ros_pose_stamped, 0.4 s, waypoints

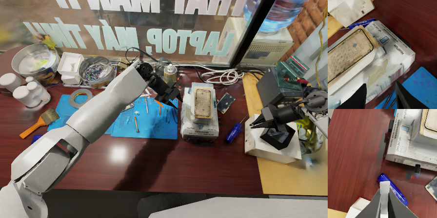R 333 -352 220, 9 59 -80, 100 -8 6, 8. L 507 -90 196, -46 -59 -66, -57 77 -29, 37. Base. Head -12 62. Camera 170 47 818, 46 -10 -88, -21 -98 0
right_pose: {position: {x: 0.3332, y: -0.3520, z: 0.2195}, orientation: {x: -0.690, y: -0.652, z: -0.248, w: 0.192}}
right_gripper: {position: 0.0080}
left_pose: {position: {x: 0.5067, y: -0.0897, z: 0.1962}, orientation: {x: 0.232, y: -0.882, z: 0.250, w: 0.325}}
left_gripper: {position: 0.0366}
base: {forward: 0.0000, left: 0.0000, turn_left: 0.000}
head: {pan: -0.214, tilt: 1.081}

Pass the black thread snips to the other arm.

right_pose: {position: {x: 0.3115, y: -0.4449, z: 0.2094}, orientation: {x: -0.698, y: -0.709, z: -0.085, w: 0.060}}
right_gripper: {position: 0.0000}
left_pose: {position: {x: 0.5437, y: -0.0940, z: 0.1372}, orientation: {x: 0.087, y: -0.967, z: 0.149, w: 0.190}}
left_gripper: {position: 0.0427}
